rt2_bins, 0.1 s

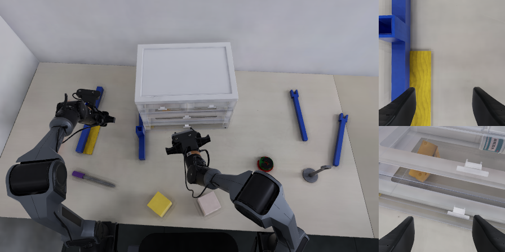R 368 33 77, 83 27 -49, 34 -94 6, 55. L 400 362 103, 34 5 -94, -7 -99 -8, 53. Camera 10 -6 937, 41 2 -91, 5 -100 0

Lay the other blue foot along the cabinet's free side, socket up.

0 126 128 130 124 131 137 111 131 138 128 127 128 126 114
